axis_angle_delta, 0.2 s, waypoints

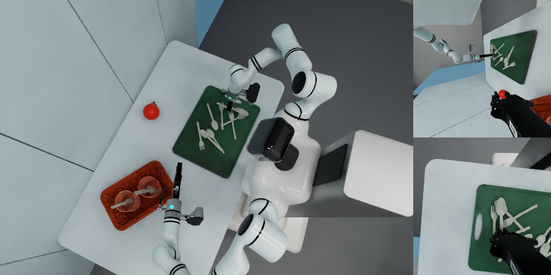R 239 -296 47, 2 0 -100, -6 100 0, 9. L 313 111 258, 33 -89 -31, 8 35 -93, 28. Camera 138 242 1312, 11 -26 -96, -92 -39 0

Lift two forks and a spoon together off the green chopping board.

right position: -0.1 0.0 0.0; rotation: 0.06 -0.79 0.61 0.5; gripper: 0.0
left position: -0.2 -0.2 0.1; rotation: -0.77 0.59 0.23 0.9; gripper: 2.8
